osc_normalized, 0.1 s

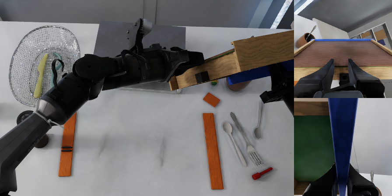R 405 -280 324, 91 40 9, 41 -88 -23, 12. L 380 -92 353, 37 -90 -23, -36 -37 86, 27. Camera 5 7 861, 49 -1 -87, 2 -100 3

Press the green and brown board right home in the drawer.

[0.000, 0.000, 0.000, 0.000, 0.000, 0.000, 1.00, 0.003, 0.001, 0.001, -0.001, 0.000, 0.008, 0.44]
